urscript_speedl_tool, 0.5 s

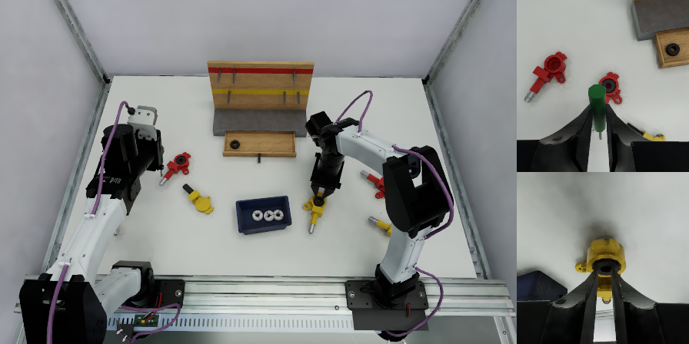R 174 897 439, 0 100 0, 95 0 -31, 14. L -260 763 506, 13 47 87, 99 1 -16, 15. Camera 938, 0 87 50, 100 0 0

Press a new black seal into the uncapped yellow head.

speedl(in_tool([0.001, -0.001, -0.016, 0.00, 0.00, 0.00]), a=5) # right
rq_move(219) # right
speedl(in_tool([0.000, 0.000, 0.000, 0.00, 0.00, 0.00]), a=5) # left
rq_move(255) # left
